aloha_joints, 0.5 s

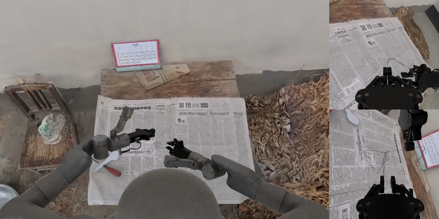R joints 34 48 -77 -107 3 16 4, 403 -2 136, 53 68 -50, 77 -15 62, 14. L joints -32 55 59 -100 -87 22 -4, 456 77 175, 48 -73 -48, -50 -68 54, 1. Camera 19 -3 1293, 44 2 -90, 3 -100 -1
[-0.562, 0.951, 1.038, -1.751, -1.524, 0.389, -0.075, 0.01, 0.598, 0.834, -1.342, -1.872, 0.051, 0.276, 0.065, 0.21]

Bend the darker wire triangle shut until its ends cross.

[-0.562, 0.951, 1.038, -1.751, -1.524, 0.389, -0.075, 0.00, 0.716, 1.036, -1.314, -2.167, 0.029, 0.365, 0.266, 1.00]
